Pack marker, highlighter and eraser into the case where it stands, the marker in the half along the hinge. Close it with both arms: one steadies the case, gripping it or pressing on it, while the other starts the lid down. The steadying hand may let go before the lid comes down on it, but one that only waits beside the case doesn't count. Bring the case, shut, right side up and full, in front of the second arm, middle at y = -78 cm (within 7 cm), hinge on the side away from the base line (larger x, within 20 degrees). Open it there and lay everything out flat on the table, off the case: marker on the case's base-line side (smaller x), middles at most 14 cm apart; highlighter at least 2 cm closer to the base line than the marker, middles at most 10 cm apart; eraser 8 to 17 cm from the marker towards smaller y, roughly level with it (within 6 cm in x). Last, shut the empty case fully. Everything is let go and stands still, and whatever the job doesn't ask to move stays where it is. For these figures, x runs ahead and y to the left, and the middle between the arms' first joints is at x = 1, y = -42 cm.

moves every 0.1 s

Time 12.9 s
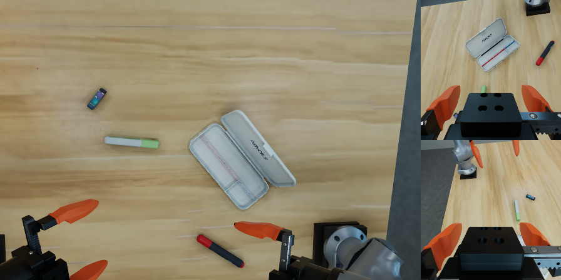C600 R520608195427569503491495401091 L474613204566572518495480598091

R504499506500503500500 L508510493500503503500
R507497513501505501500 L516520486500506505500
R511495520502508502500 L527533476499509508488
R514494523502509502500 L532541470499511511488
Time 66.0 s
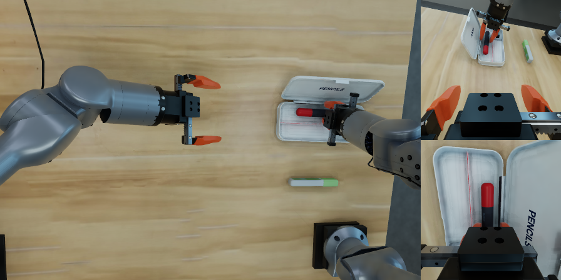C600 R585678245501598518497518402025 L520652244585552491500517598090

R500499498500500500479
R500500498499500500488
R500500498499500500493
R500500499500500500493
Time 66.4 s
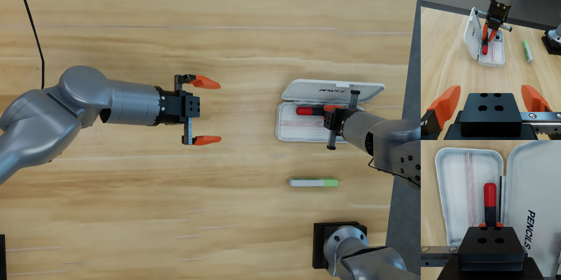C600 R585678245501598517497517402016 L520652244585552491500517598090

R500500500500500500493
hold
R500490498
R500480496
R497477489
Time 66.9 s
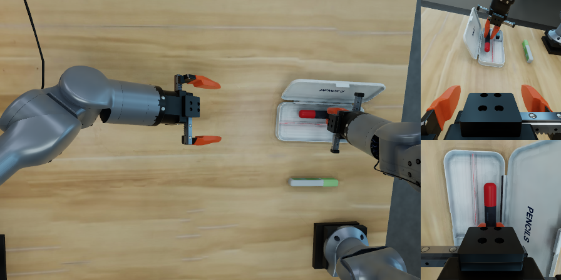C600 R585673243501599516497516401016 L520652244585552491500517598090

R495480479
R492487462
R489493451500499500490
R489507449
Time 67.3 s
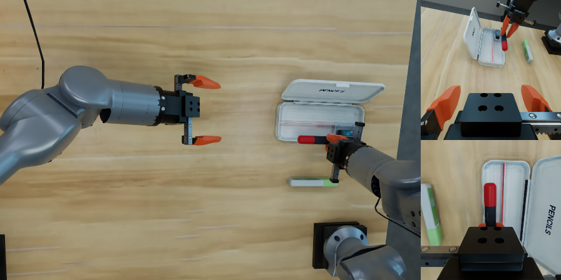C600 R582670227501599517496517401016 L520652244585552491500517598090

R490517455499498500490
R493519468
R495517480
R498514491
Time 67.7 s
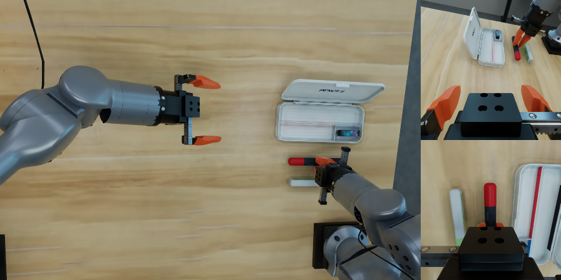C600 R580676216500599516498516401016 L520652244585552491500517598090

R500512496
R500506499
R500502499
R500500500500500499515
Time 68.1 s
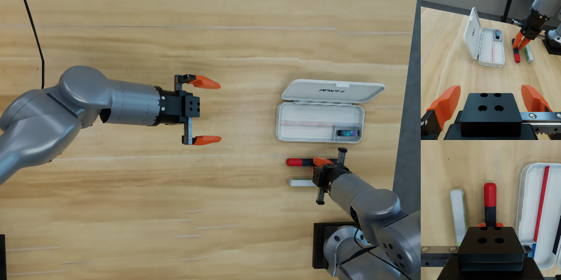C600 R580679215501599516498516401017 L520652244585552491500517598090

R500499500500500499515
R500499499500499500512
hold
hold
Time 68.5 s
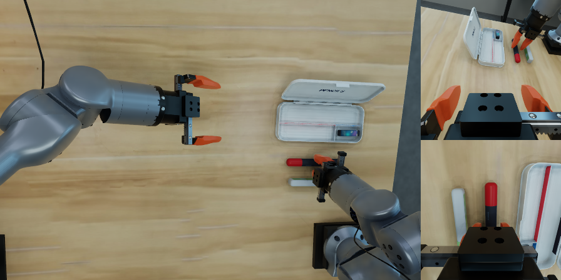C600 R580679215501599516499516401029 L520652244585552491500517598090

hold
hold
R502489501499500500500
R505478502
R519478518497500501500
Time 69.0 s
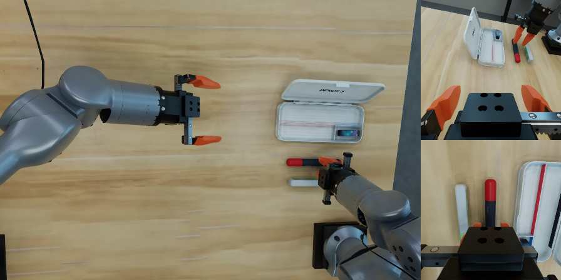C600 R582673216501599513500513401029 L520652244585552491500517598090

R533484528494499501500
R543496534492501500493
R545505535492501500493
R535512526493501500494
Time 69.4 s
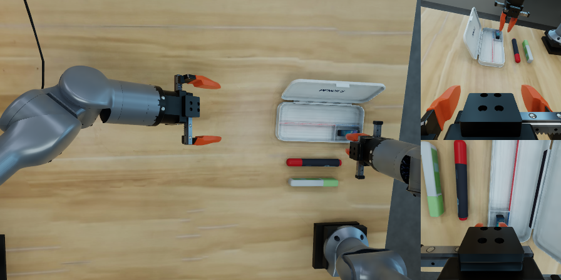C600 R597672229501600503503503400023 L520652244585552491500517598090

R525514517495502500500
R512509507497501500500
R504503502
hold
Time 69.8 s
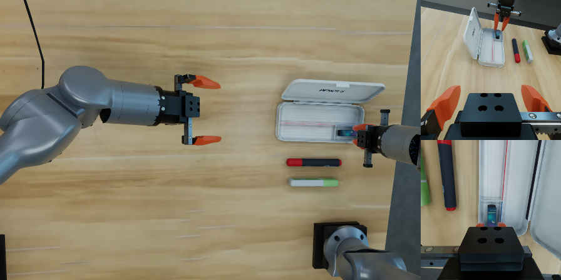C600 R601675232501600500502500400022 L520652244585552491500517598090

hold
R500502500
R500504500
R500506500
R499506499
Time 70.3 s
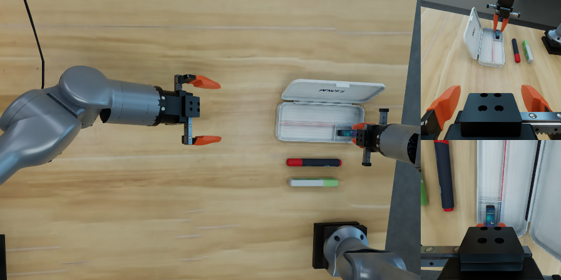C600 R601676233501600500502500400022 L520652244585552491500517598090

R499506499
R499506499
R499505498
R500504498
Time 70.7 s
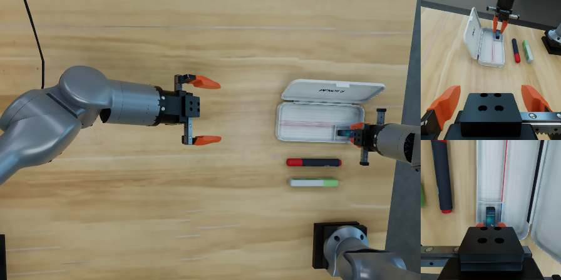C600 R601678233501600500502500400022 L520652244585552491500517598090

R500504499
R500505499
R500505499
R500500500
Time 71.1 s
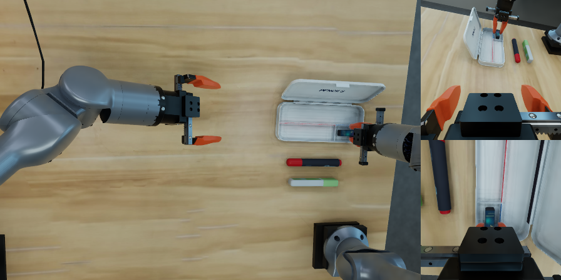C600 R601679233501600501502501400020 L520652244585552491500517598090

hold
hold
hold
R500500500500500500486
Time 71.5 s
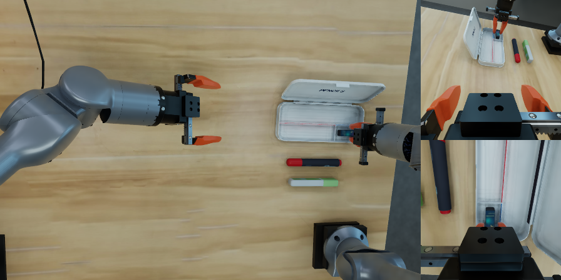C600 R601679233501600500502500400017 L520652244585552491500517598090

R500499500500500500486
R500499499500500500492
R500499500501500500494
R500499500501500500494
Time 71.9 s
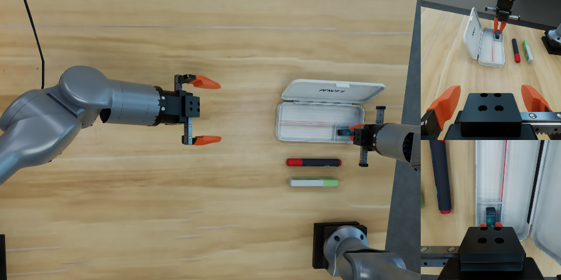C600 R601678233501600501502501400013 L520652244585552491500517598090

R500500500500500500494
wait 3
R500488500
R500476499
R507474488
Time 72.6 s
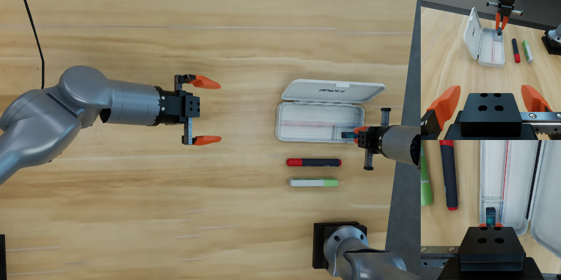C600 R602673231501600500502500400013 L520652244585552491500517598090

R514479474501501500490
R519496463500503500490
R521510460500503500490
R515519468500503501490
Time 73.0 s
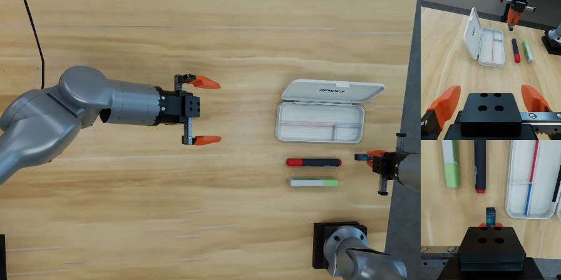C600 R609673218501600500500500400013 L520652244585552491500517598090

R509522480500503501490
R504518490
R501513495
R500506498
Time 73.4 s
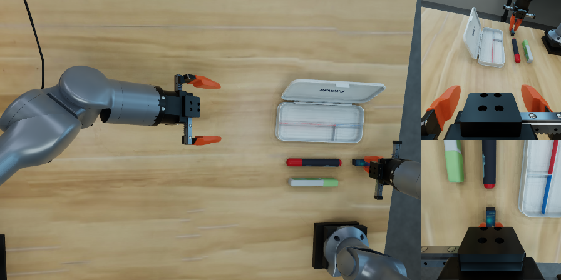C600 R611679215500600500498500400013 L520652244585552491500517598090

R500502498
R500500500500500500514
R500499500500500500513
R499499500500500500510
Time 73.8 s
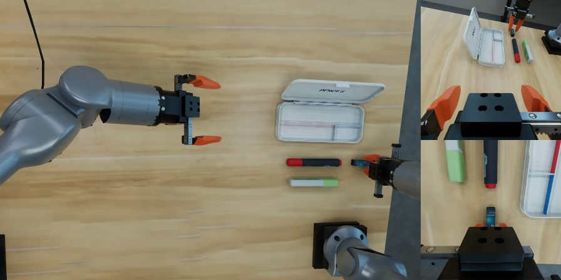C600 R611679215500600500498500400024 L520652244585552491500517598090

hold
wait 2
R499486502
R498472504
R496464513503500499512
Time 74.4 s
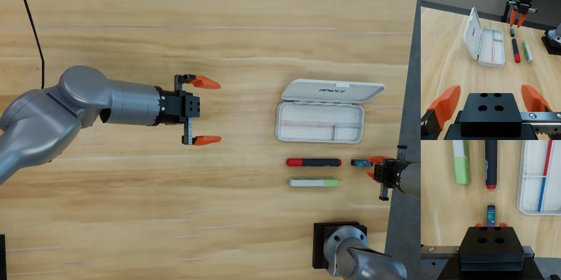C600 R610672215500600499498499400027 L520652244585552491500517598090

R493463517504500499512
R485458529506500499523
R479454539507500499518
R472469550507499499526
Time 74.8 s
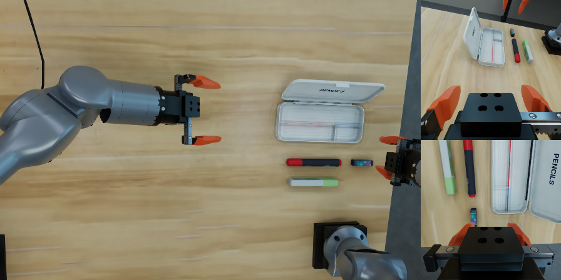C600 R603655227501600507496507400055 L520652244585552491500517598090

R468485557507499500518
R466500556505498500524
R467506555505499499516
R474509541504499499515
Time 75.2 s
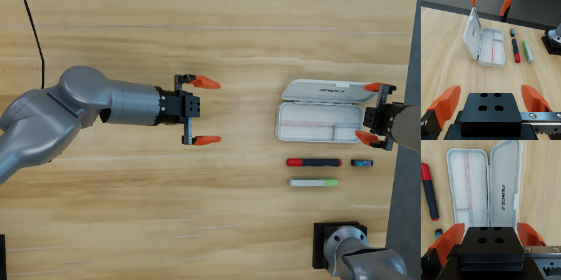C600 R590654249501599516496516401084 L520652244585552491500517598090

R480509529503499500508
R490506514
R497503504
hold
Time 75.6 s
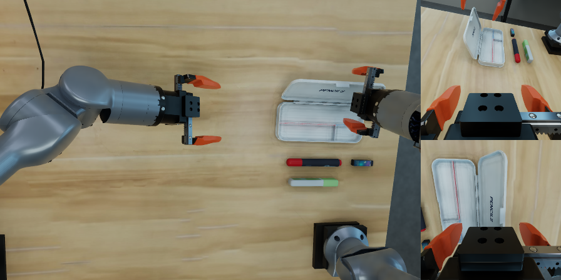C600 R586656254501598518496518402090 L520652244585552491500517598090

hold
R500512500
R500523500
R500521493
R499513489
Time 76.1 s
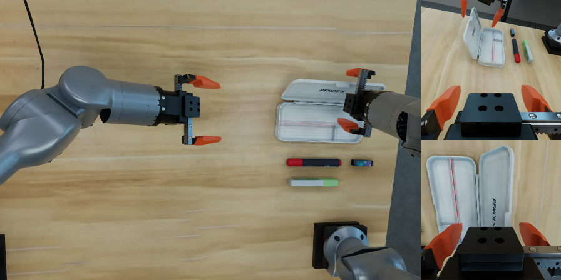C600 R586662253501598518496518402090 L520652244585552491500517598090

R499505487
R499500486
R499497487
R499497487
